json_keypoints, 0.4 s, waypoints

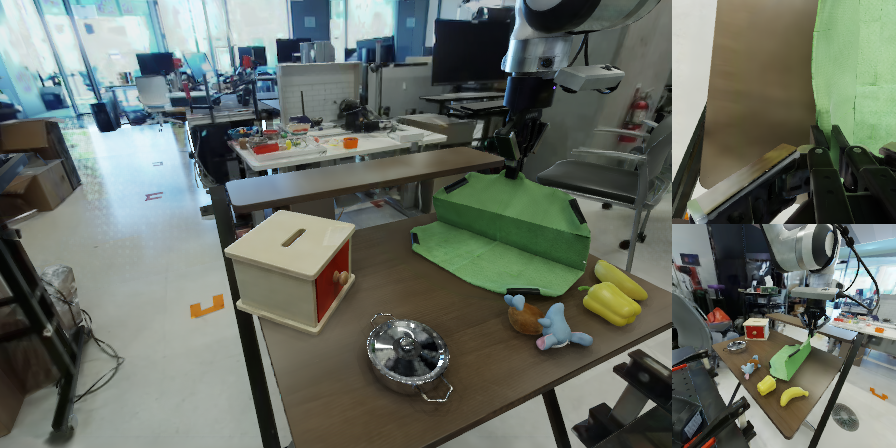R 693 -62 155, -3 -1 -100, -23 97 0, 9. Camera 260 455 357, 83 -31 -46, -36 -93 -3
{"arm": {"points": [697.0, -61.7, 274.6, 696.2, -76.4, 154.6, 689.5, -48.3, 154.7]}}

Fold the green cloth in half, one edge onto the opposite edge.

{"arm": {"points": [695.4, -47.0, 291.1, 697.1, -56.6, 171.0, 692.7, -37.0, 171.1]}}
